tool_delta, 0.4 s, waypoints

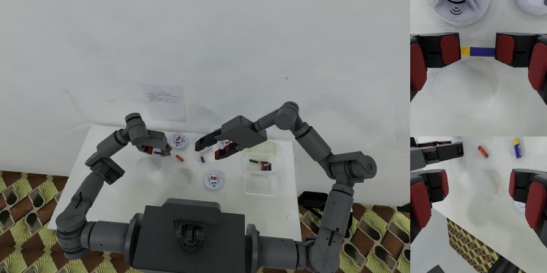R 30 1064 582, -64 76 3, 76 64 -3, 106. L -252 1246 673, 5 98 20, 98 -1 -21, 25. Camera 1271, 1 85 53, 100 -1 0

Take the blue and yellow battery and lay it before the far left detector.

R500500500500500500499 L501499500500500500572
